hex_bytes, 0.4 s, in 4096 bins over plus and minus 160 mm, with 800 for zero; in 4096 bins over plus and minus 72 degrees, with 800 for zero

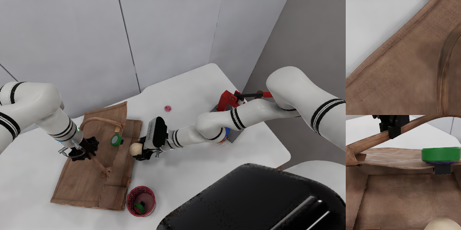R -131 711 266, -74 67 7, 10 0 99, 46. L -271 624 217, 0 100 0, 74 0 67, 11. Camera 776, 0 86 51, 100 0 0

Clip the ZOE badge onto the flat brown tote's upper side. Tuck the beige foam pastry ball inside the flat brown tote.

8F57F2A5F7FA8037F85818057FC7FE801801801FFF
